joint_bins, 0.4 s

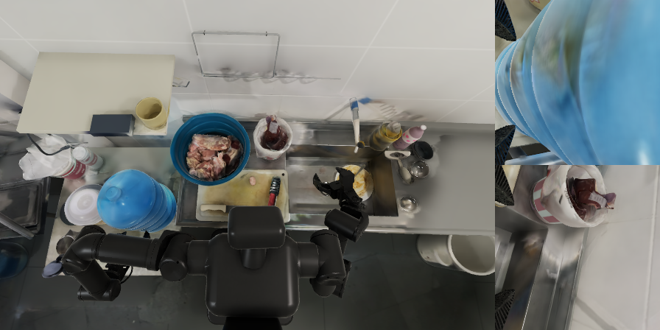R joints 20 -8 -27 -154 17 71 58, 375 -327 369, 78 23 -58, 29 -96 1, 95. L joints 51 98 -68 -101 91 -78 6, 102 557 201, 68 4 -73, 7 -100 1, 95. Camera 41 12 1506, 29 1 -96, 1 -100 0

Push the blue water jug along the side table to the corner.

128 128 128 128 128 128 128 255 125 128 126 128 128 128 128 255
